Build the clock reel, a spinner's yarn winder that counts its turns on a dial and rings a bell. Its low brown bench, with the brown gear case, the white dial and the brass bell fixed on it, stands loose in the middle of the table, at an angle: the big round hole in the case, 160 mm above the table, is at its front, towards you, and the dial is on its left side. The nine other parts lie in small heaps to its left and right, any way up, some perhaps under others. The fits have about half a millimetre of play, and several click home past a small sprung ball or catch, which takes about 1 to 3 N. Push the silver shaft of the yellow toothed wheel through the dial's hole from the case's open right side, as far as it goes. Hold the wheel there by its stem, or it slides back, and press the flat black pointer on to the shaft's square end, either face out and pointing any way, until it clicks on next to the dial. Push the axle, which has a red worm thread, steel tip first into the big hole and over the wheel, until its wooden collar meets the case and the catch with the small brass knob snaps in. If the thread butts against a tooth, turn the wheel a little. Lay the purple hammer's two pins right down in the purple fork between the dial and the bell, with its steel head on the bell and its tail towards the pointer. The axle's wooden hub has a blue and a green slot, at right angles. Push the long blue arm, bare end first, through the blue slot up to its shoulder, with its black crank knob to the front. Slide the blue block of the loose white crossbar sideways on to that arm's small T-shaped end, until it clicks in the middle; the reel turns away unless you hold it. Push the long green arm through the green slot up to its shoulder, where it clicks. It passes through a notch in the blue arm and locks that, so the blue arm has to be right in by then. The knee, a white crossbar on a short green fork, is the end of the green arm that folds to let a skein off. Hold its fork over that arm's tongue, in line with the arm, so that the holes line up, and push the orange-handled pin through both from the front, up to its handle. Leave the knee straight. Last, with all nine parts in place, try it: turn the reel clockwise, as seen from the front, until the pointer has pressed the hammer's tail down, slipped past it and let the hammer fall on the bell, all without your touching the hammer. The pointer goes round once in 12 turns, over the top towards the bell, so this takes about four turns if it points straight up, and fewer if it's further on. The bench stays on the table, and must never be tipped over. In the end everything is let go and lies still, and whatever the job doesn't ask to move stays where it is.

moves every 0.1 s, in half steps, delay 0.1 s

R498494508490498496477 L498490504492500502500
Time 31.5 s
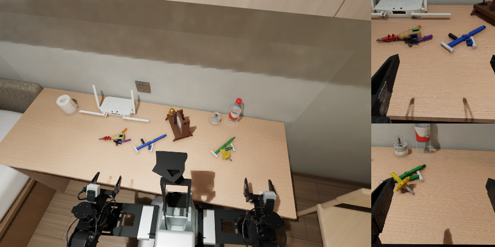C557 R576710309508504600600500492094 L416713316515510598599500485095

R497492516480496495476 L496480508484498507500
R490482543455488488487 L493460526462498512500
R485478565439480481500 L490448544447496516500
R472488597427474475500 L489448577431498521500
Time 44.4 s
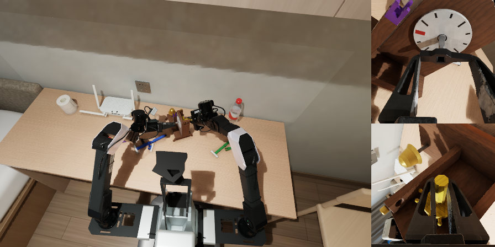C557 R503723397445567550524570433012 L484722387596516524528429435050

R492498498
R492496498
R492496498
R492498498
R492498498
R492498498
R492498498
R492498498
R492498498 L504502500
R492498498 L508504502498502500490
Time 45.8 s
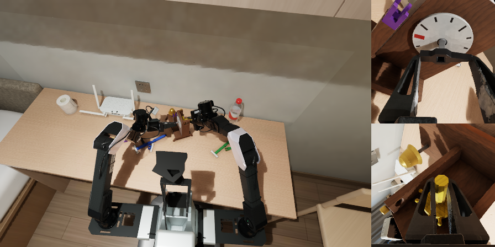C557 R503723397446567551524570433012 L486722388596516524528429435050

R492498498 L512502503
R492498498 L514502503
R492498498 L514502503
R492498498 L518502505
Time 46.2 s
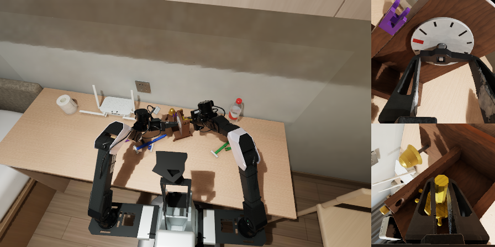C557 R503723397446567551523570433012 L487722389596516523528428436050

R492498498 L500500500
R488498499 L500500500
R488498497
R488502497
R488500497 L500496500504500500490
R488500497 L500492500506500502490
R488502497 L504496502
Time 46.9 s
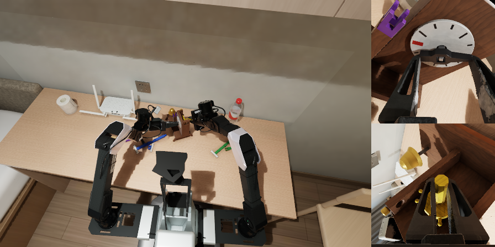C557 R504723397447567552523570433011 L488722389596516523527429435050

R488500497 L508502504500500502490
R490500496 L512504503498500500490
R490500496 L516502505
R490500496 L520502507
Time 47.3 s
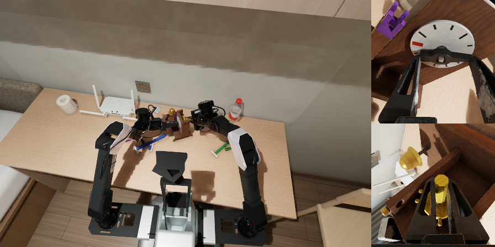C557 R504723397447567552523570433011 L488722389596517523528429436050

R488500497 L520502507
R486500495 L500500500
R482500495 L500500500500500500490
R482502495
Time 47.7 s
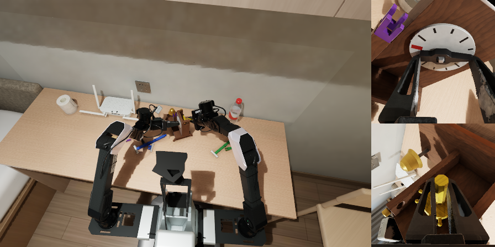C557 R505723397447567552523570432011 L489722389596517523528429436050

R484500495
R484500495
R484500495 L502500500
R484500495 L502502500504500500490
R484500495 L506502504
R484500495 L512502505500500500490
R484500495 L516502505
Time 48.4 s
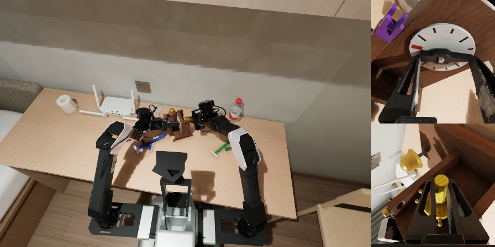C557 R505723397447567552523570432011 L489722389596517523528429436050

R482500495 L500500500
R482500493500494502490 L500500500500500500490
R482500493500494502490
R482500493500494502490
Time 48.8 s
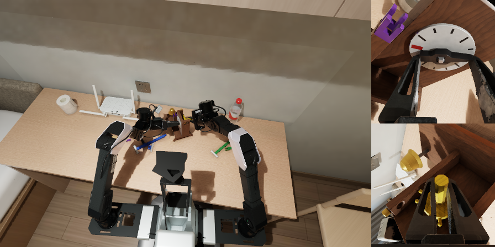C557 R505723397448567552523570432012 L490722389596517522528428436050

R482500493500494502490
R482500493500494502490 L496500504
R482500493 L490500506504500500490
R482500493500494502490 L498500506
R484500493 L508502502
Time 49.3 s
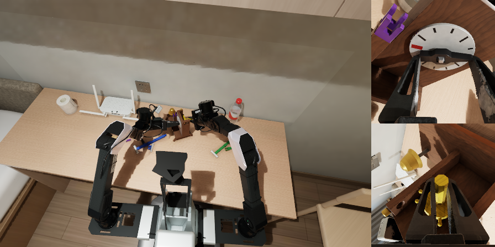C557 R505723397448567552523570432012 L489722389596517522527429435050

R484500493 L512502503
R484500493 L512502503
R484500495 L516500505
R482500493 L520500507
R482500493 L518500507
R482500493498494502490 L500500500500500500490
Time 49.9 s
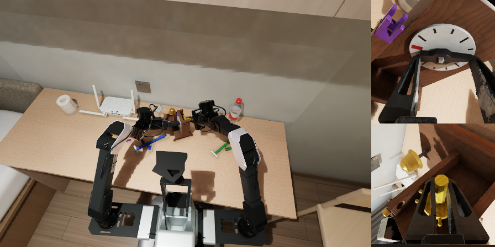C557 R505723398448568553523570432012 L490722390596517522528428436050

R480500491498494504490 L500500500
R480502491498494504490
R480500491500492502490
R475500489500492504490 L504500500
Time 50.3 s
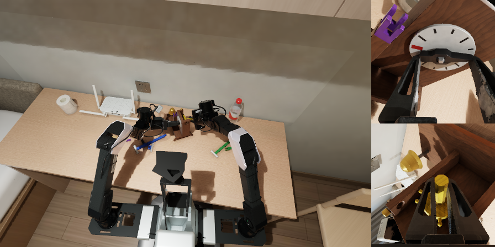C557 R505723398448568552523570432012 L490722390596517522528428436050

R473500487500490504490 L506498498
R471500487500490504490 L508498498
R469498487500488504490 L508498496502502500490
R467498485500488504490 L508498496
R465500484500488506490 L508498496
R465500484500488506490 L508498498
R465498486500488506490 L508498498
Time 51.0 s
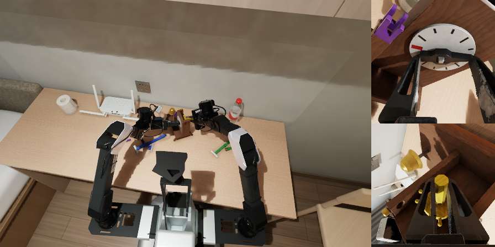C557 R505723398448568552524570433012 L490722390596517522528428436050

R465496486500490506490 L508498496
R465498484498490506490 L508498498
R467500483498488504490 L508498498
R467500483500488504490 L508498496
R465500484498490506490 L508498496
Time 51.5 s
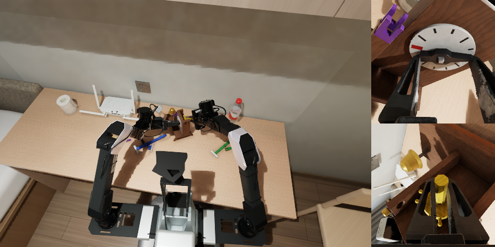C557 R505723398448568552524570433011 L490722390596517522528428436050

R465500484498490506490 L508498498
R465498484500488506490 L508498498
R467500483500488504490 L508498498
R465498484500488506490 L508498496
R465498486496490504490 L508498498504502500490
R467498485494490504490 L508498498506502502490
R467500483494488504490 L508498498
R467500483498490504490 L508498498
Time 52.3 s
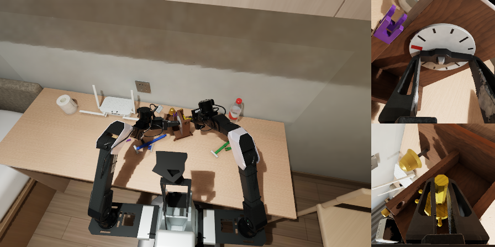C557 R504723398447569550525569432012 L490722390596518522528430435050

R473500485498492504490 L508498498
R473498485498492502490 L508498498
R473498487500492502490 L508498498
R475500485498492502490 L508498498
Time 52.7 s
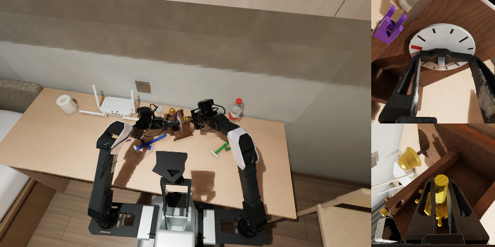C557 R504723398447569550525569432012 L490722390596518522528430435050

R477500485498492504490 L508498498
R477500485498492504490 L508498498
R477498487500492504490 L508498498
R477496487500492504490 L508498498
R482498491500494502514 L506498498502500500514
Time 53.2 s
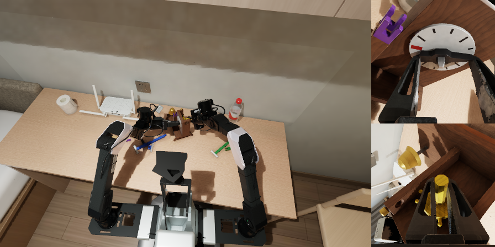C557 R504723398447569550525569432012 L490722390596518522528430435050

R488498493500496502513 L506498498502500500513
R494500496500498500510 L504498498500500500511
R516502507 L498500500
R518502507500504498500 L494500502
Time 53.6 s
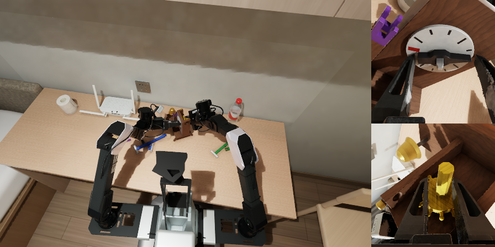C557 R501722396445568549526569433023 L491722390596518522528430434062

R514504505 L496500502
R514504505
R514502503
R514502503
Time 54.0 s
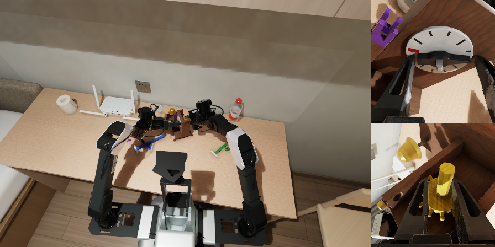C557 R501722397445567549526570433023 L491722390596518522528430434062

R514502503
R510500504
R504500502
hold
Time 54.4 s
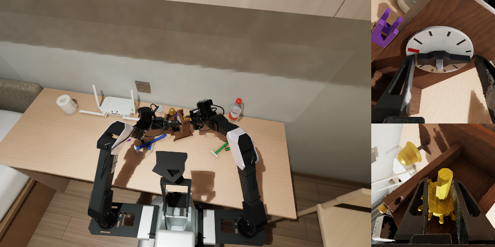C557 R502723397446568549525569433023 L491722390596518522528430434062

hold
hold
R504496496 L492500498500500500532
R508492494 L486498497500500500532
R516482489 L468496501502498502518
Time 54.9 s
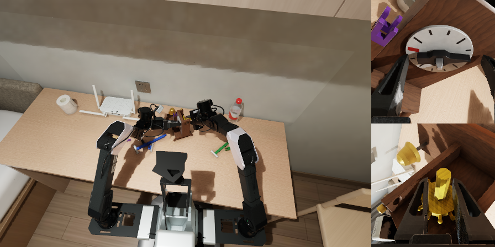C557 R502723396446568549525569432023 L490722389596518521528429435091

R523472483 L456494504504496506500
R541466480504502496500 L437502529513488519500
R557464477506502494500 L426512549521482531500
R573468477506502492500 L409522566526480549500
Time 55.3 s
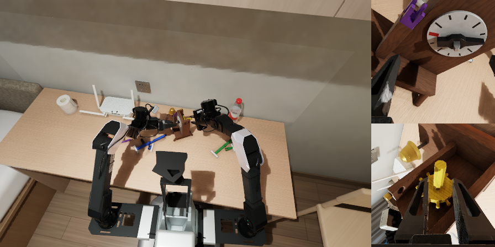C557 R510717393448569551527570433023 L480726394592528529540440431093

R581474476506504492500 L395530573529480563500
R563482481504504494500 L381528559525488573500
R543488484504502496500 L372526540520498577500
R520494491 L365516516511508576500
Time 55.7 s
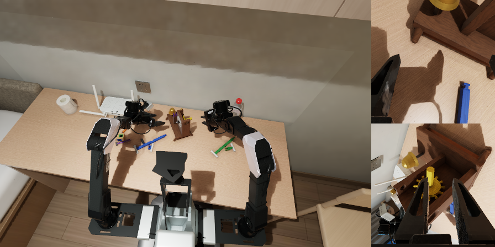C557 R522714390453570554529570435023 L460733404570558542563477426093

R506498498 L362508500505514576500
L363502480497520574500
L370496464491526570500
L383498447479534567500
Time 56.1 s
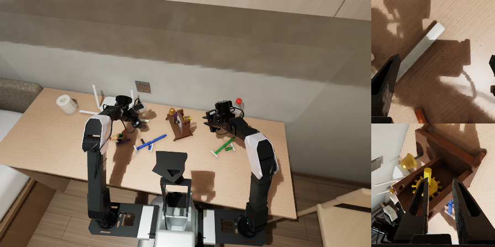C557 R523714389453570554529570435023 L430737401530589534551515415093

L395502435469538565500
L413502434462540556500
L427506431458540550500
L450504452468530536500
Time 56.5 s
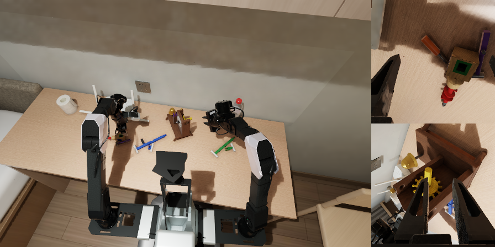C557 R523714389453570554529570435023 L413736389499599511521511403093

L471500469477520521500
L485500487488510509500
L496502496
hold
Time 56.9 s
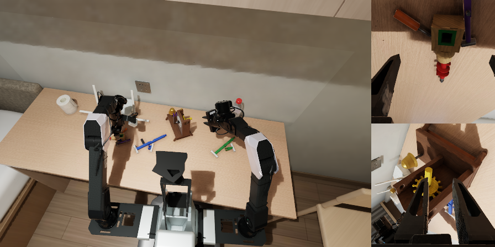C557 R523714389453570554529570435023 L407736384487599499508500400093

hold
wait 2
L488502499498500496492
L478506497496500492492
L456512496491498482495
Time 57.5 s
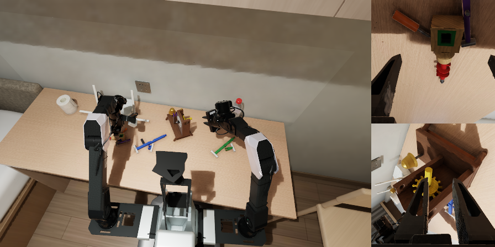C557 R523714389453570554529570435023 L406736384489599497507498400086

L442516493489498476500
L442516495491496480500
L454516494493494486500
L476510497496496492500
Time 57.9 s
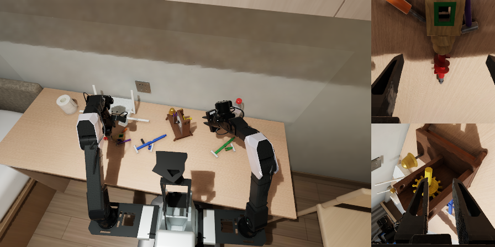C557 R523714389453570554529570435023 L397738383502600492506492400086

L490504498
hold
hold
hold
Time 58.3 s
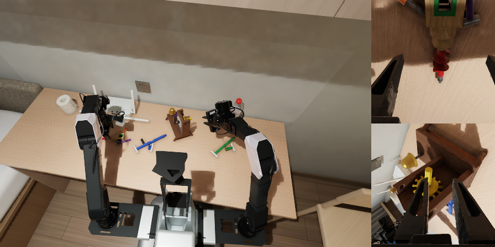C557 R523714389453570554529570435023 L395739382505599491507490401086

L502510500502500500464
L502520500502498500464
L504526498502498500478
L504528498500498498500
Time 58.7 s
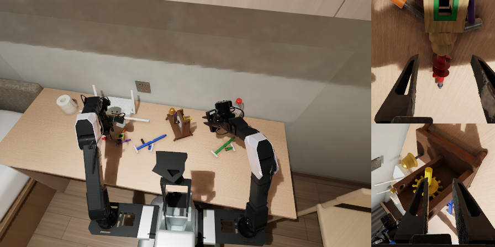C557 R523714389453570554529570435023 L396743382505599490507490401050

L502524498
L502526498
L502522498
L502514498
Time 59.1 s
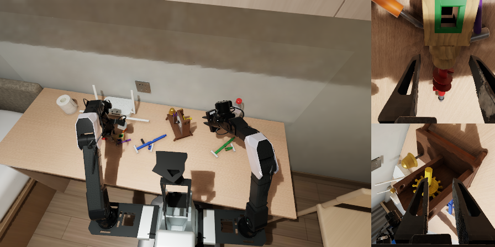C557 R523714389453570554529570435023 L396749381506599490507489401050

L500508500
L500508500
hold
hold
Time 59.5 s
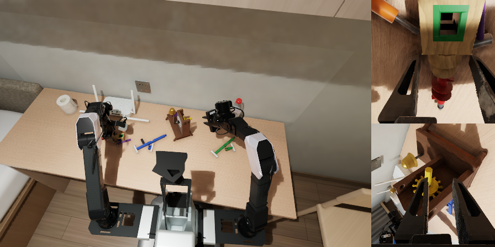C557 R523714389453570554529570435023 L396751381506599489507489401050

L500496502
L500496502
L500496502
hold
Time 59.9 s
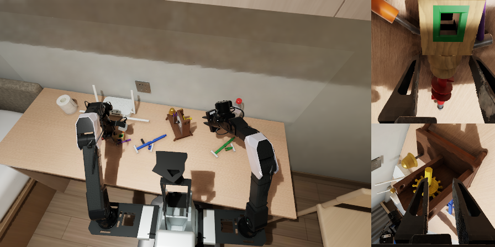C557 R523714389453570554529570435023 L396750381506599490508490401050

hold
hold
L500500500500502500460
L500500500500500500460
L500500500500500500465
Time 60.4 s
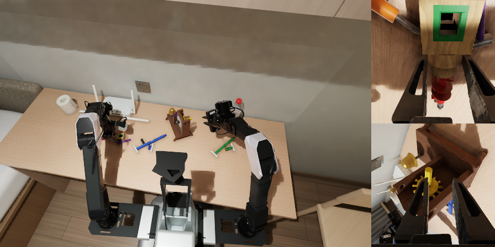C557 R523714389453570554529570435023 L396750381506599490508490401031

L500500500500502500476
L500500500500500500476
L500500500500500500476
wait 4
L500490500
L500480500
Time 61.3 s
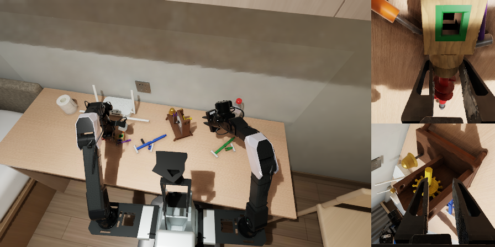C557 R523714389453570554529570435023 L396750382506599491508490401026

L500462500
L500448500
L500452502
L500464502
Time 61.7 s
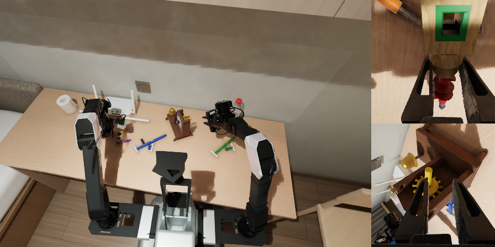C557 R523714389453570554529570435023 L396742381506599491508490401026

L500484498
L502494500
hold
hold
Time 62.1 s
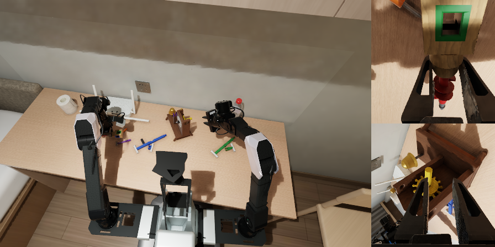C557 R523714389453570554529570435023 L396740381506599491508491401026

hold
hold
R492494496506488498540 L514500507504500496490
R484488495512478497540 L527500517510500492490
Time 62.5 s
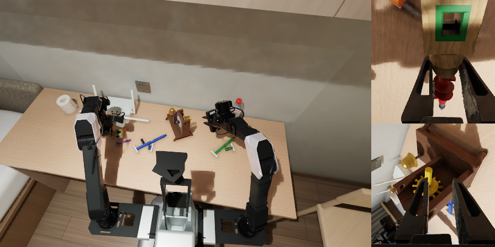C557 R523713389452569554532571437038 L397740382507599491508491401026

R465474490526458497540 L558494533521500485490
R451462484540442494534 L584488542533498478490
R445450478552434494521 L610474541539502472490
R441444471558428493508 L620460535541504466490
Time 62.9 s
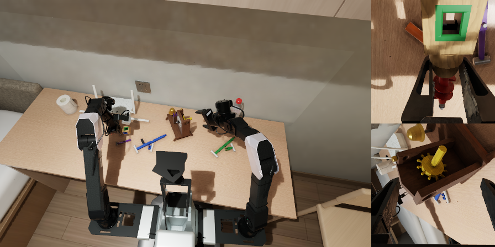C557 R514707386434558548553581475090 L412740389522597509509508401026

R444442464564430495500 L625448522540506462490
R448442464566434499500 L625444508538508462490
R452436460570438501500 L622436488536512462490
R456440456572440503500 L619432477534514460490
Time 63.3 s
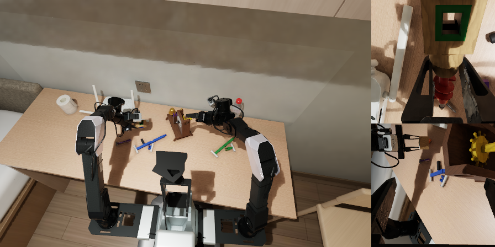C557 R504696379415540534552574543090 L436732393548582531511529405026

R460446454576442505500 L612426461530516459490
R464454456578446506500 L606424449528520459490
R460478462580452506500 L595422432526522459490
R456502466582456504500 L589422422524522461490
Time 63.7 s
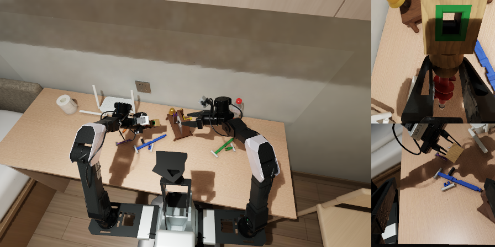C557 R496686370404522516522532592090 L458719384573558536510542410026

R453530468584460504500 L572428417520522465490
R451548472582462504500 L562432415521522467490
R453552472574468507500 L539450434515516477490
R457546472568472509500 L524466453509512486490
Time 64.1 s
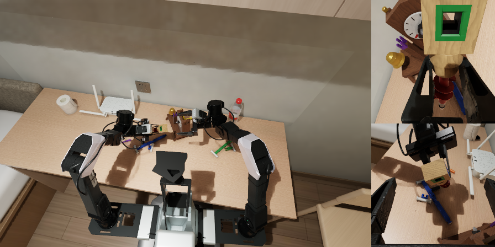C557 R488692365401514500496470595090 L470709369588537530508550414026

R471534475550478508500 L509482478506506494490
R481526483528486505500 L504490492
R490514492512494501500 L500496498
R494506496
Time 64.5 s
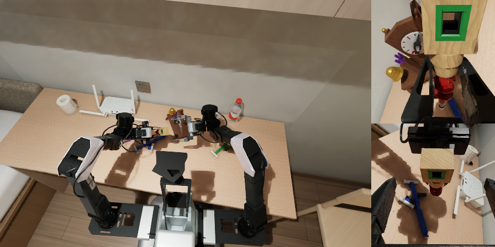C557 R483696362401511493488446583090 L471706367590534528507552415026

R498504498
R498504498
R498504498
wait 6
R482506501500504500465
R464512504500510500465
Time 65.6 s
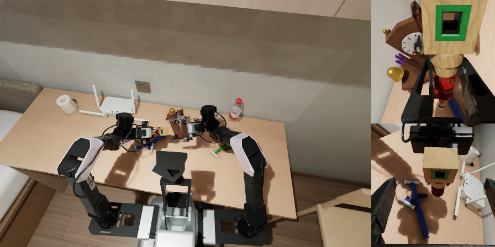C557 R483697362401511493488446583084 L471706367590534529508552415026

R458510500500508500478
R462508500500506500500
R470502501
R476500499
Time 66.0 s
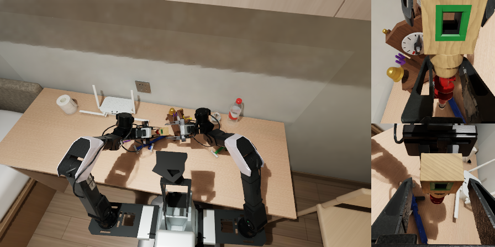C557 R475699362401511498492446584056 L471706367590534529508552415026

R484498499
R488498501
R494498502
hold
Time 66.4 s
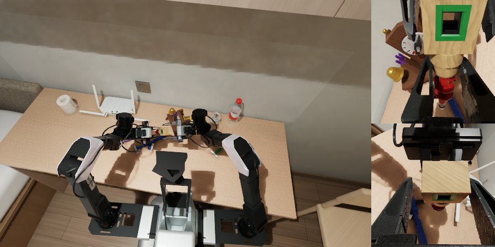C557 R472700361401511498492446584056 L471706367590534529508552415026

hold
hold
hold
hold
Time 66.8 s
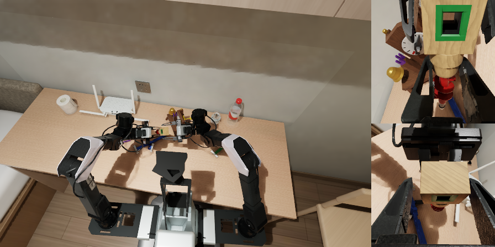C557 R472699362401511498493446584056 L471706367590534529508552415026

hold
R500500500500498500460
R500500500500498500460
R500500500500500500460
R502502500500500500463
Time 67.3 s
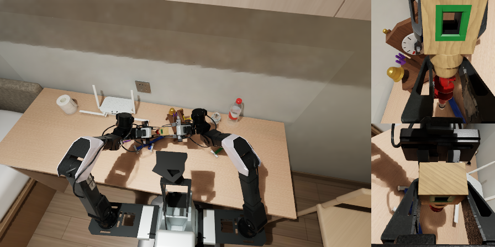C557 R472699362401511498493446584038 L471706367590534529508552415026

R502502498500500500463
R500500500500500500463
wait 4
L500500500500500500514
L500500500500500500510
L492498498500500500507
